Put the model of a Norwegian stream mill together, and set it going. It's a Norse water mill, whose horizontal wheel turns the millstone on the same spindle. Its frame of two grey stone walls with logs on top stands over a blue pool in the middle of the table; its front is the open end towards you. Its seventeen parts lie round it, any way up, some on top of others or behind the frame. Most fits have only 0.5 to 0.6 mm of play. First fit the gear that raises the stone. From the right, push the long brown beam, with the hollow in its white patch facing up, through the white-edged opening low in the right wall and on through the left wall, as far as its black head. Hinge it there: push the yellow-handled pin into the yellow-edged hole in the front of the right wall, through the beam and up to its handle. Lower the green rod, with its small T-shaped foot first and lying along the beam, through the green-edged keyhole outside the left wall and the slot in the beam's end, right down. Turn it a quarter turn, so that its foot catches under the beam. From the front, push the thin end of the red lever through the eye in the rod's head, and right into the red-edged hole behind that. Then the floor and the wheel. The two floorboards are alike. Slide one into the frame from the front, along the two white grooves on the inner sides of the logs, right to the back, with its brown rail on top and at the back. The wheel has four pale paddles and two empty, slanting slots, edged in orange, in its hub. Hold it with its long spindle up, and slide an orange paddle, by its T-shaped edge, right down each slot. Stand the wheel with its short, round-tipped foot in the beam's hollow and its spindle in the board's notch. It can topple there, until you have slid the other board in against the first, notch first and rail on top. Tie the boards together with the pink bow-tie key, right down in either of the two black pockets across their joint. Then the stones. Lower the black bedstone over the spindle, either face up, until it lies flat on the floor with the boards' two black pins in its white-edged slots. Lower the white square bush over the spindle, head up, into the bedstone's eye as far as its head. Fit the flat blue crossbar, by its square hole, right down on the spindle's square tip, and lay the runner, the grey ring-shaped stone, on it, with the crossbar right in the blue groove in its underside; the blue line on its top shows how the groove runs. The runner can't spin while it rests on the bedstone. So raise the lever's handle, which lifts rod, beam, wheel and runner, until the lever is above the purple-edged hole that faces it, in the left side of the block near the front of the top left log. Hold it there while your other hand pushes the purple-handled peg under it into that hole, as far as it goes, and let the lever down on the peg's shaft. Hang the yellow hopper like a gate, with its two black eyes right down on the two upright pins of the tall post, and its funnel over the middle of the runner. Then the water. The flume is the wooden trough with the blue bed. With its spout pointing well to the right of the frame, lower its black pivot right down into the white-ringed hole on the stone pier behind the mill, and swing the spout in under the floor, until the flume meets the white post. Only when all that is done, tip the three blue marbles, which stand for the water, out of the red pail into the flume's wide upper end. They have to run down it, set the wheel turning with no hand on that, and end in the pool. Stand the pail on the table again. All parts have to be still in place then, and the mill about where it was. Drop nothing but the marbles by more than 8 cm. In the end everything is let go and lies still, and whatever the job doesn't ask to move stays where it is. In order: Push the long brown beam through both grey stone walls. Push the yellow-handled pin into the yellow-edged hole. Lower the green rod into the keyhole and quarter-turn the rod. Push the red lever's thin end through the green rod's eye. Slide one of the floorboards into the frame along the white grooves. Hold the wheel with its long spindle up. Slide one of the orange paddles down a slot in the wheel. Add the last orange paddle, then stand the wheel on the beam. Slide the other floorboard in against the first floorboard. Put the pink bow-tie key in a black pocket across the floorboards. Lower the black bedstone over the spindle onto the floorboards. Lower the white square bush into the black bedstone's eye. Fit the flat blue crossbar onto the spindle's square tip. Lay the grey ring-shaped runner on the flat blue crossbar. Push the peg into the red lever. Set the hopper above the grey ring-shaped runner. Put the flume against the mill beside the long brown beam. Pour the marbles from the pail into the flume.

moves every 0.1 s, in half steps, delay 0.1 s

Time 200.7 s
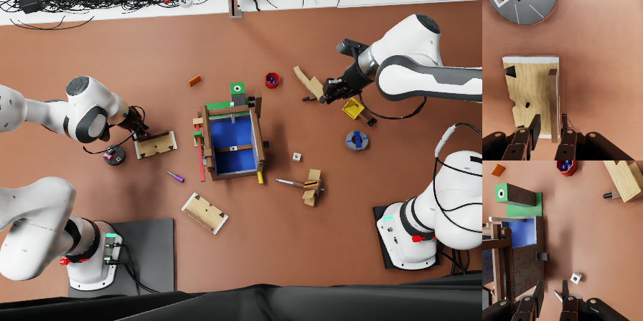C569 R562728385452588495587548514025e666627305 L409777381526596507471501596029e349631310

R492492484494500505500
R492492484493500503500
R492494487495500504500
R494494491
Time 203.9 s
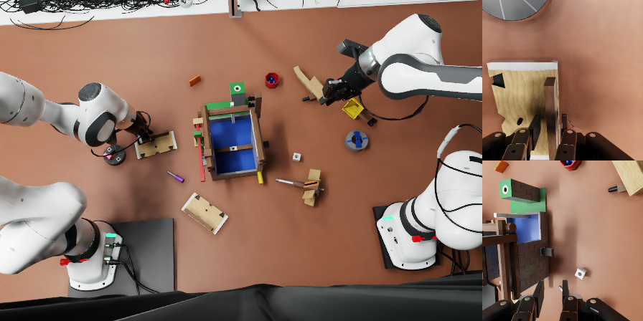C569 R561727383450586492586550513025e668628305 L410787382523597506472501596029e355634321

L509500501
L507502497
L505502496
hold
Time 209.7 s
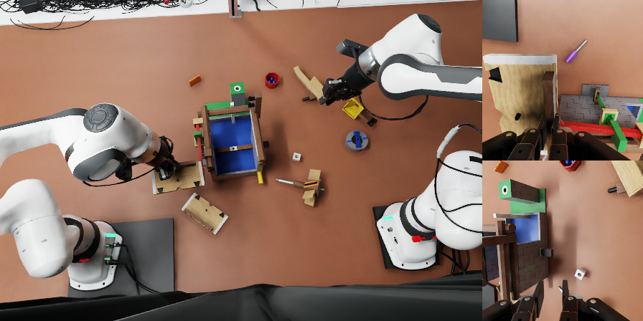C569 R561727383451587493586550513025e668628305 L449733332523597505481499598011e338631267

L601482475499502494490
L608484478502502494490
L592482484500502493490e573476507
L598486486499502494490e582476509
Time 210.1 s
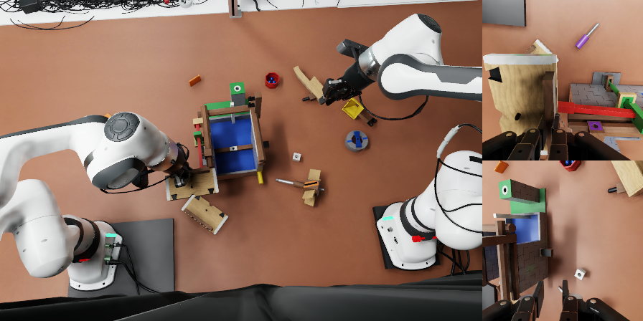C569 R561727383451587493586550513025e668628305 L460734327523597505483499598011e348627268

L604490488499502494490
L613492492500504493490
L599490494500502493490
L601498503497500493490e588486525
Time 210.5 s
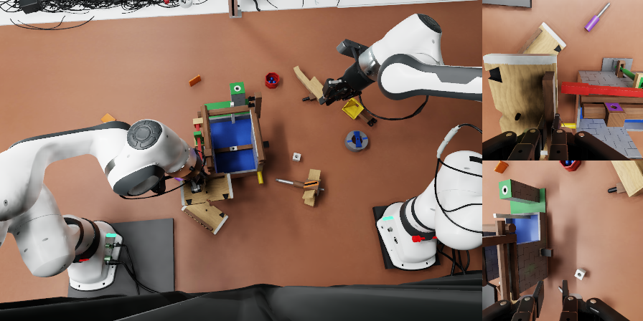C569 R561727383451587493586550513025e668628305 L471736324523597505484499599011e359624270

L605502508497500493490e594490530
L613508514500502493490
L594500512500502493490
L583504524497502493490
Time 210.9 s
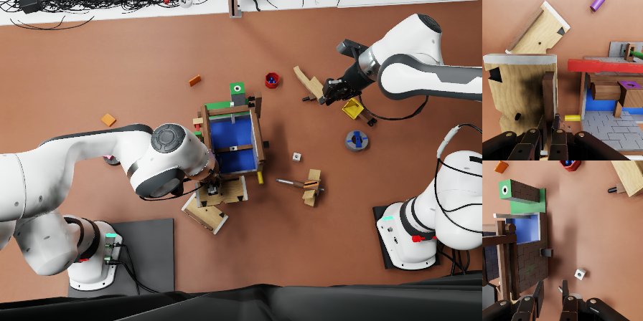C569 R561727383451587493586550513025e668628305 L482740324523597505485499599011e372623274

L573504535499500494490
L566504542500500493490
L555502544503502492490
L543498543505504493490
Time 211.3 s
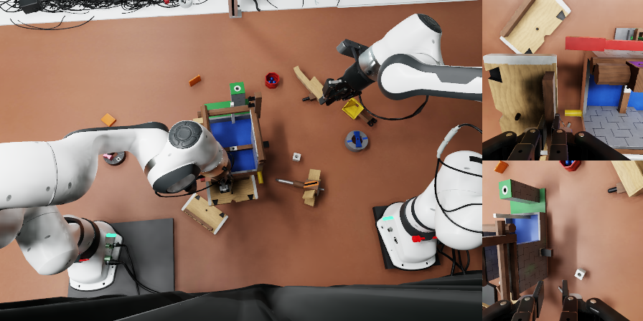C569 R561727383451587493586550513025e668628305 L489745326524597503484501599011e381623281

L534492541505504493490
L528486537505504493490
L525482535505504493490
L523480533505504493490
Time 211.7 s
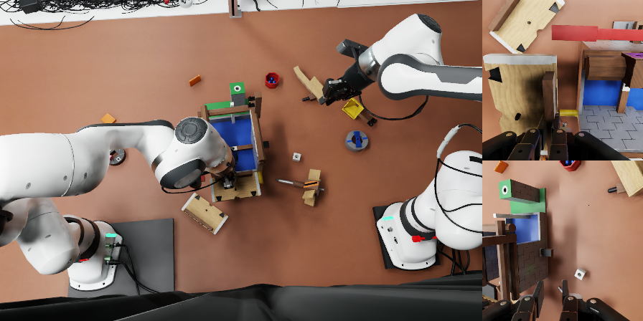C569 R561727383451587493586550513025e668628305 L491748330524597502485501599011e385623284

L521478532505502493490
L520480534505502493490
L521478532505502493490
L522476528505504493490
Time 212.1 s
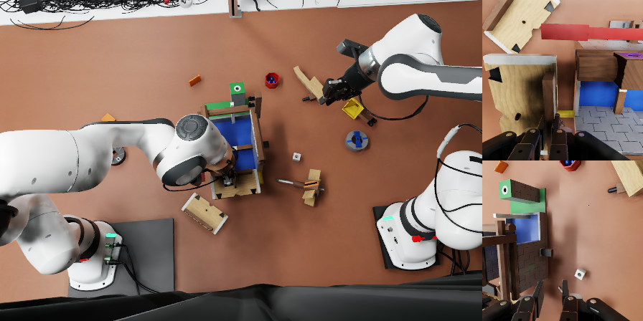C569 R561727383451587493586550513025e668628305 L491750332524597502485502599011e386624286

L523474523505504493490
L522472521505502493490
L522470518505502493490
L522470518505502493490
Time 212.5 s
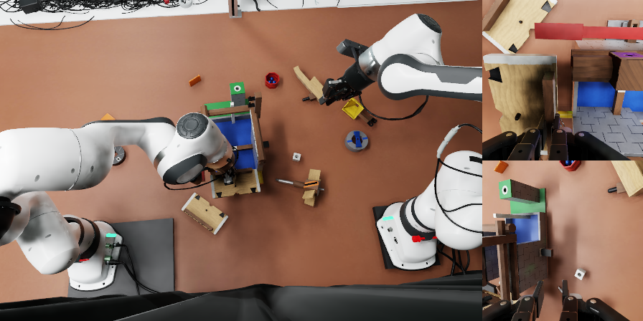C569 R561727383451587493586550513025e668628305 L491750333524597502485502599011e387624287

L517474514505502493490
L510482510
L503490502
L500496497
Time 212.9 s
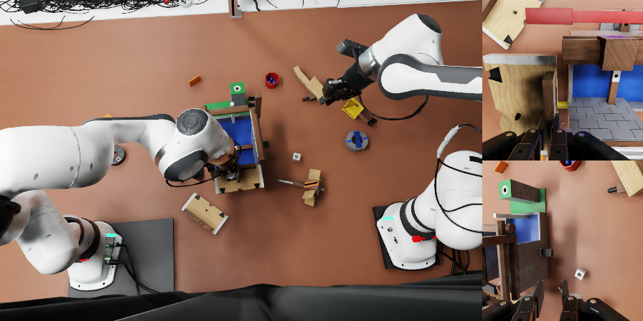C569 R561727383451587493586550513025e668628305 L494747336526596504486500599011e387624287

L496498495
L496498495
L495498497
L494498498
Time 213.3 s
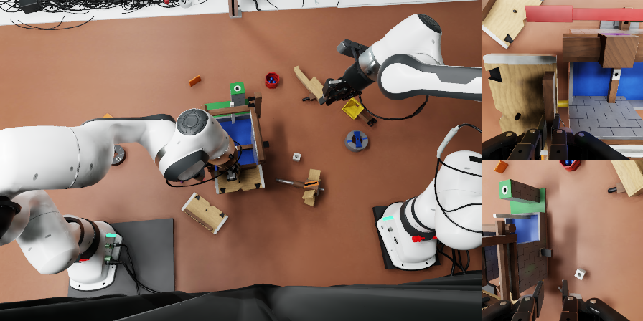C569 R561727383451587493586550513025e668628305 L494747336527596504486500599011e387624287

L494498498
L494500498
L494502498
L494502498
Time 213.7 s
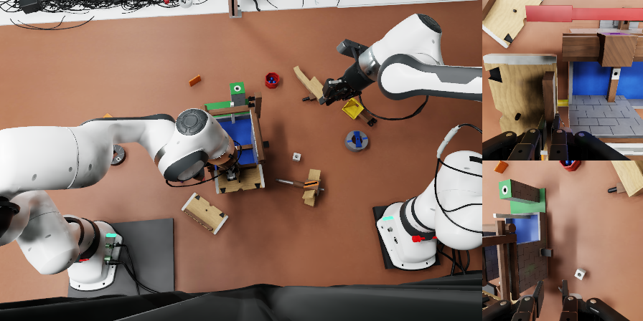C569 R561727383451587493586550513025e668628305 L494746336527596504486500599011e387624286

L497502498
hold
hold
hold
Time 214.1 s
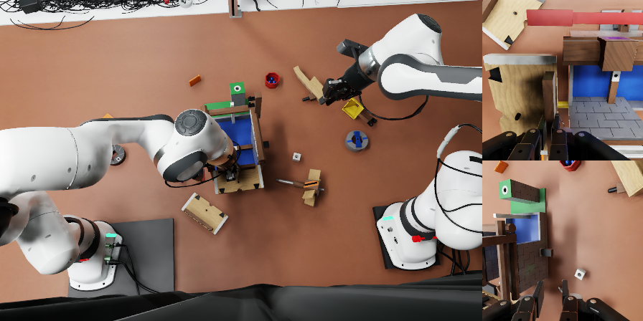C569 R561727383451587493586550513025e668628305 L494747336527596504486500599011e386624286

hold
L500500503
L501500506
L500500510
L501500513
L502500511
L501500508
L504500505
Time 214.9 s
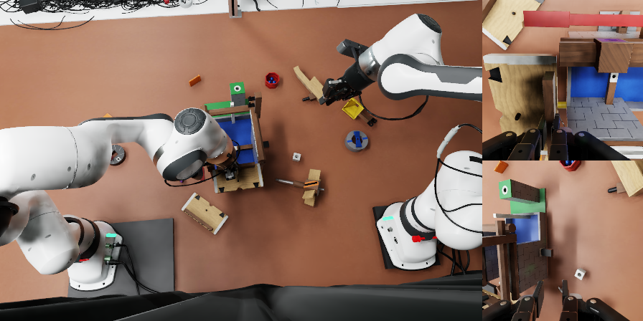C569 R561727383451587493586550513025e668628305 L493747337527596504485500599011e386624286

L504500505
L504500505
L504500505
L504500505
L505500503
L505500503
L505500503
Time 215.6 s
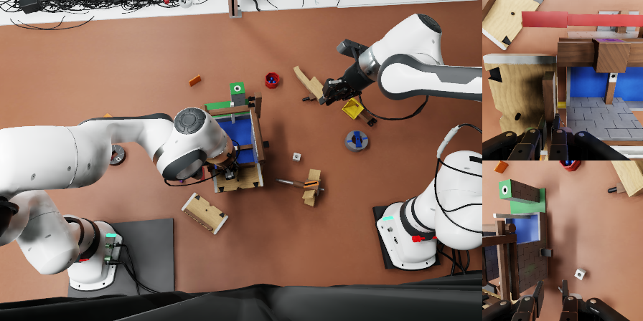C569 R561727383451587493586550513025e668628305 L493746337527596504486500599011e386624286

L505500503
L503502502
L503502500
L503504500
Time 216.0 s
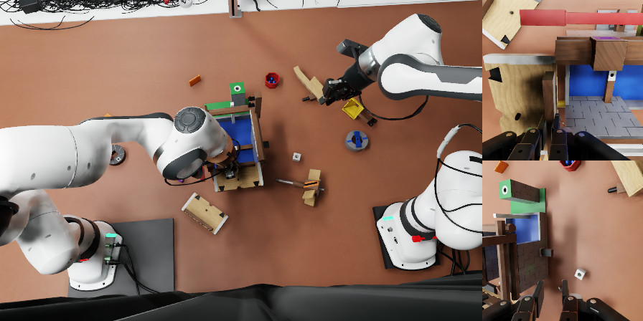C569 R561727383451587493586550513025e668628305 L493746337527596504486499599011e386624286

L503504500
L503504500
L504504498
L501504498
hold
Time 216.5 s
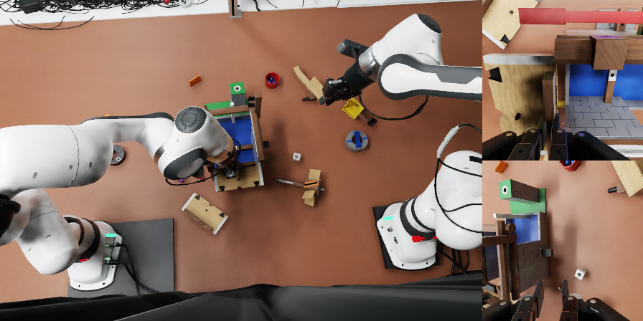C569 R561727383451587493586550513025e668628305 L494747337527596504486500599011e387624287

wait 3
L499498502
L499498504
L498498506
L498500506
L498500506
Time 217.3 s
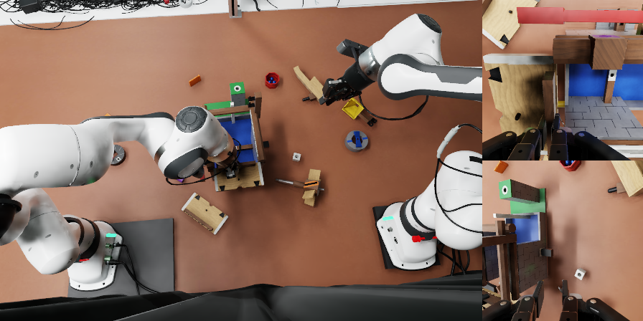C569 R561727383451587493586550513025e668628305 L494747338527596504486500599011e387624287

L500500507
L500500507
L500500507
L498502506
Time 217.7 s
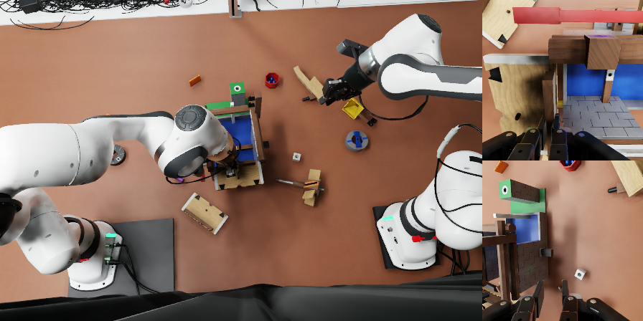C569 R561727383451587493586550513025e668628305 L494747339527596504486500599011e387624287

L499502504
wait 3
L499500504
L497500508
L497500515
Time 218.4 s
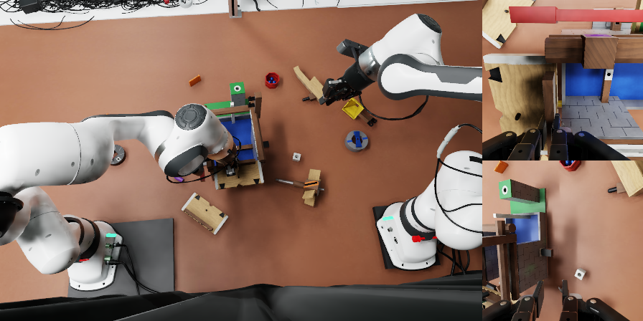C569 R561727383451587493586550513025e668628305 L494747340527596504486500599011e387624288

L495500518
L495500521
L496500519
L496500517
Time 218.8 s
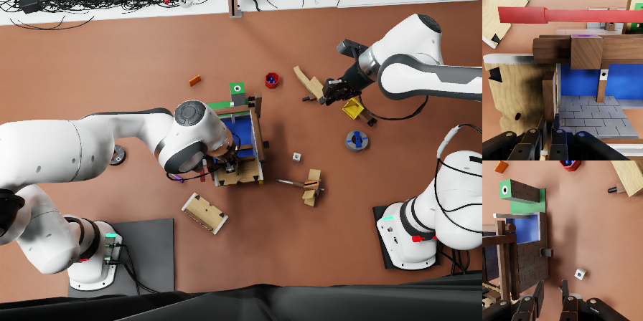C569 R561727383451587493586550513025e668628305 L493747343527596505486499599011e388624288

L497500515
L496500512
L496500512
L496498512
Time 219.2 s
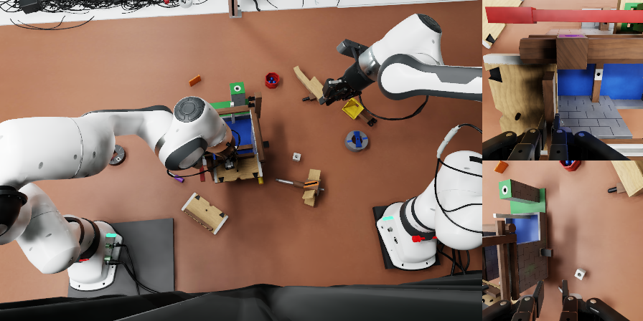C569 R561727383451587493586550513025e668628305 L493747345527596505486499599011e388624289

L498498513
L499500509
L499500504
hold
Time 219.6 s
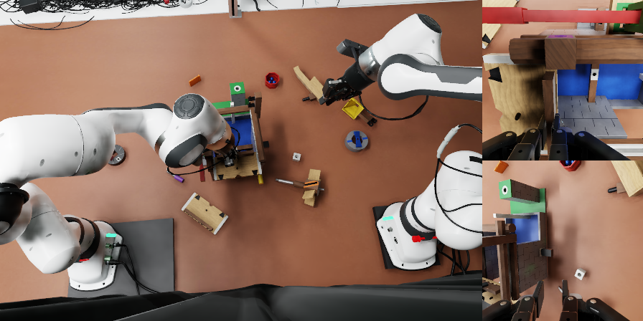C569 R561727383451587493586550513025e668628305 L492747347527596505486499599011e388624290

hold
hold
L498498503
L499498509
L497500515
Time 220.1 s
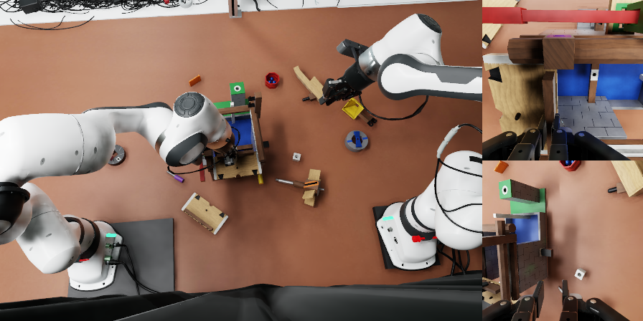C569 R561727383451587493586550513025e668628305 L492747348527596504486500599011e389624290

L496500519
L496500527
L495500531
L493500537
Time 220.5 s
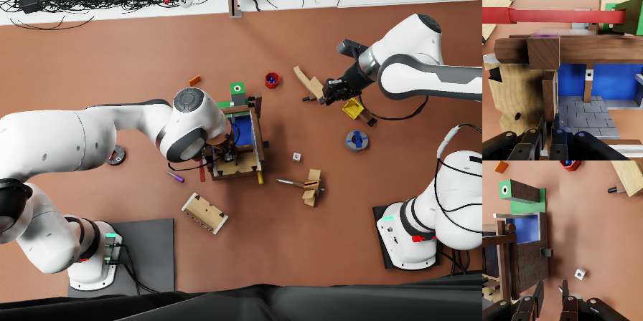C569 R561727383451587493586550513025e668628305 L492747351527596504486500599011e389625292

L493500541
L492500546
L491500550
L492500556
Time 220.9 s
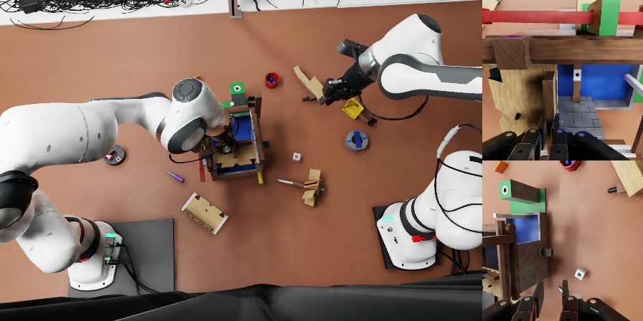C569 R561727383451587493586550513025e668628305 L491747358527596504486500599011e390625294

L492500560
L491500565
L491500565
L492500560
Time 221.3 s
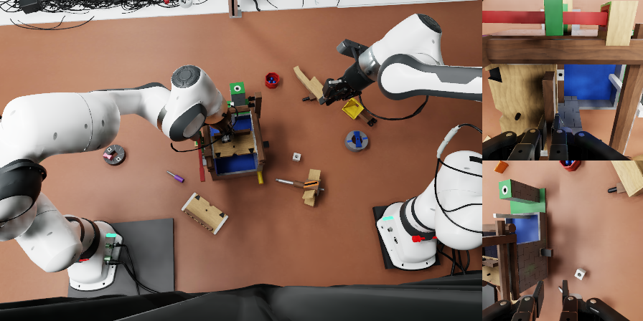C569 R561727383451587493586550513025e668628305 L489747367527596504486499599011e392626298

L491500557
L493500551
L494500547
L494500540
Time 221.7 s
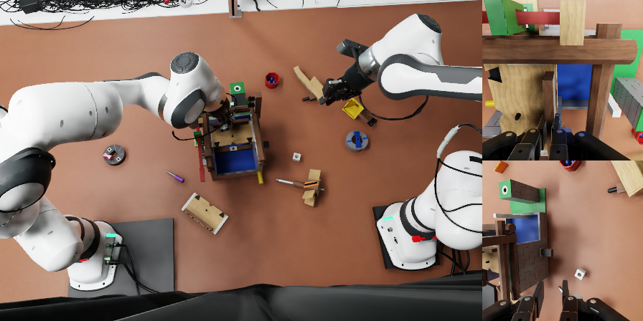C569 R561727383451587493586550513025e668628305 L488747376527596505486499599011e394628302

L496500534
L498500520
L498500516
L498500513
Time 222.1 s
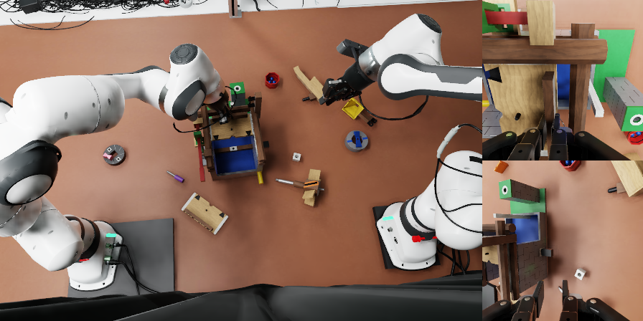C569 R561727383451587493586550513025e668628305 L487747382527596504486499599011e395629304

L498500510
L498500513
L498500513
L498500513
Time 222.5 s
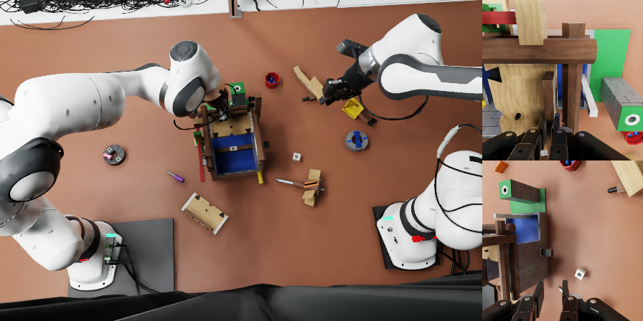C569 R561727383451587493586550513025e668628305 L487747384527596504486500599011e395629306

L497500515
L499500509
L498500506
L498500506
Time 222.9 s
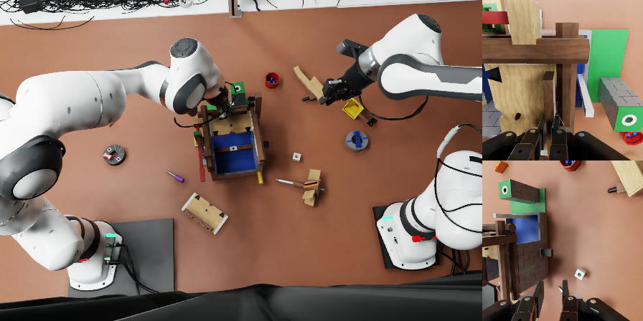C569 R561727383451587493586550513025e668628305 L487747385527596504486500599011e396630306

L498500506
L498500506
L498500506
L498500506
L498500506
L498500506
L498500506
L498500506
L498500506
L498500506
L499500504
L500502500
L500502500500500500514
L500502500500500500511
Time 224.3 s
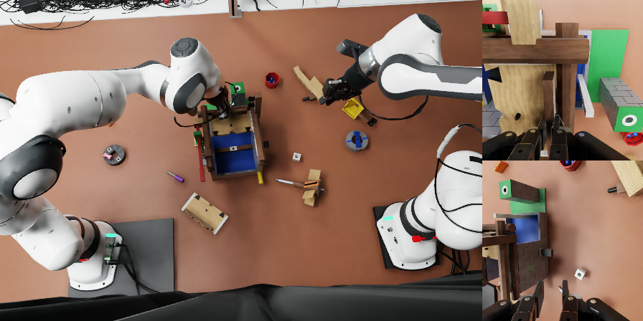C569 R561727383451587493586550513025e668628305 L487747385527596503486500599011e396630307

L500502500500500500511
L502502494
L502502490
L502502490
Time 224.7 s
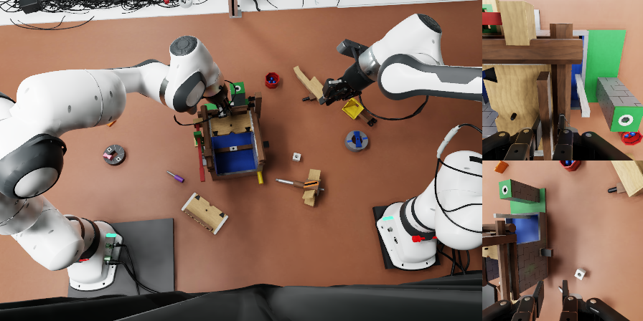C569 R561727383451587493586550513025e668628305 L487747387527596503486500599022e396630307

L502502490
L502502490
L502502490
L501502491
L501502491
L496484492
L489464492
L481440492
L475418490
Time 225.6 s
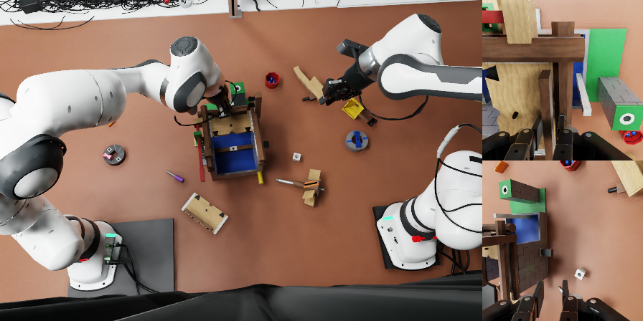C569 R561727383451587493586550513025e668628305 L487746386527596504486500599022e395629306

L476398478498504506519
L480386469499508509519
L504408456499510512517
L529434445501510513507
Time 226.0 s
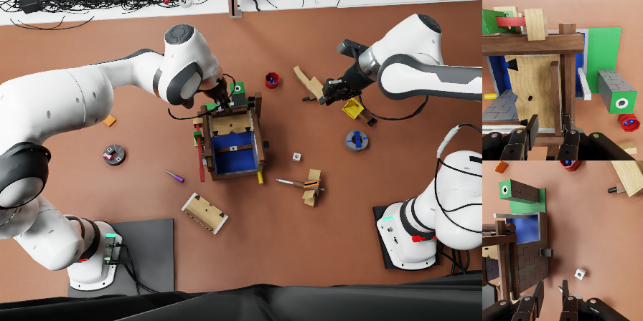C569 R561727383451587493586550513025e668628305 L487733384527596502490500599038e392627302

L549460437501510513500
L539480452502506511500
L543494457502506511500
L545504461501506513500
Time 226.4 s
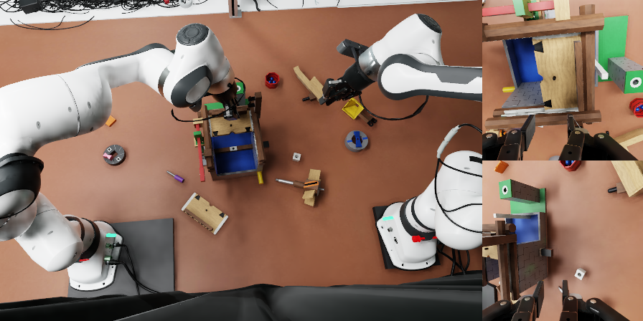C569 R561727383451587493586550513025e668628305 L494727375524597502496499600042e392626299

L557510457501508513500
L547508467499506512500
L553512466500506510500
L555516468499506512500
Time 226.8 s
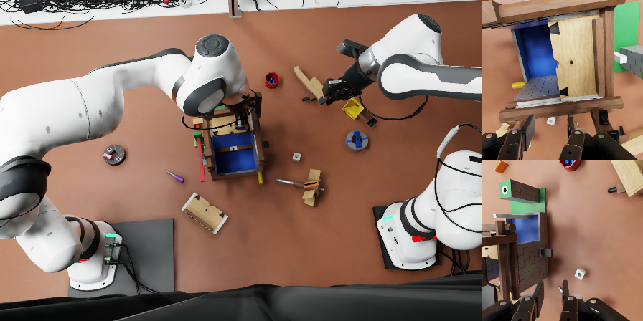C569 R561727383451587493586550513025e668628305 L502728367521598501501499600042e395627299

L564520462501508513500
L552516471502506511500
L555520470502506511500
L556524469501506513500
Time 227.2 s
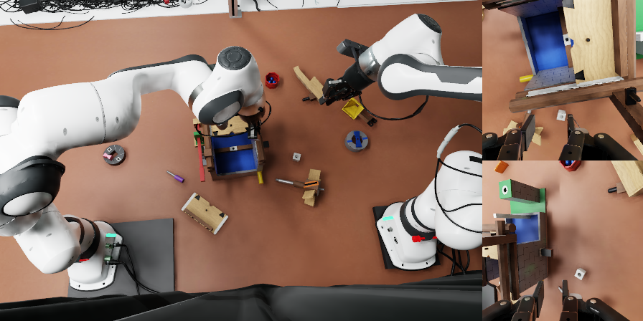C569 R561727383451587493586550513025e668628305 L511731360518598500506499600042e401630302

L561528465501506513500
L552522475500504510500
L554526475500506510500
L554530475502506511500
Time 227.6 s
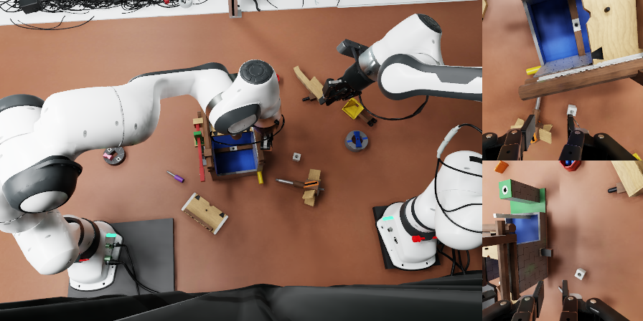C569 R561727383451587493586550513025e668628305 L520735353515599499510500599042e407633304

L561534469501508513500
L551528477502506511500
L553534476502506511500
L555538478502506511500
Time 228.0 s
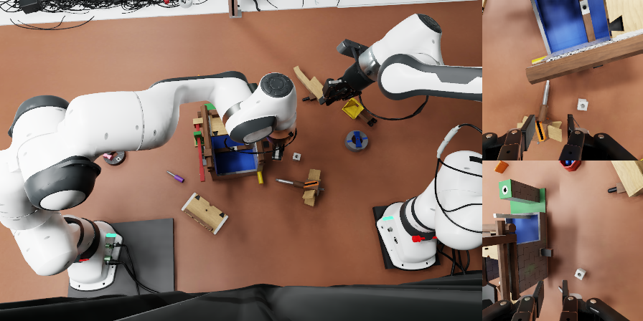C569 R561727383451587493586550513025e668628305 L528741347512599498515501599042e414638306

L561544472502508511500
L548536480503506510500
L550542481502506511500e562550499
L549548483502506511500e564556496
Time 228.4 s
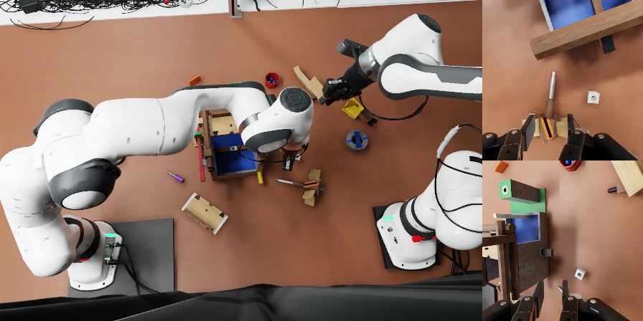C569 R561727383451587493586550513025e668628305 L536747341509600497520501598042e421644307

L554556479502508511500
L543546484501506508500
L537552489501508508500
L528554498503506510500
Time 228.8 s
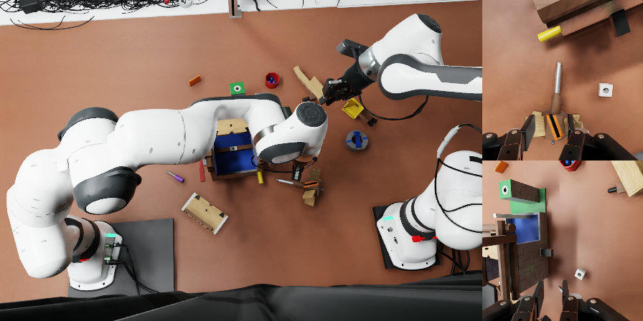C569 R561727383451587493586550513025e668628305 L543755336506600496524503597042e429651307

L525552503503508510500
L522546503503508510500
L516530509504506508500
L511524512505506506500e528532488
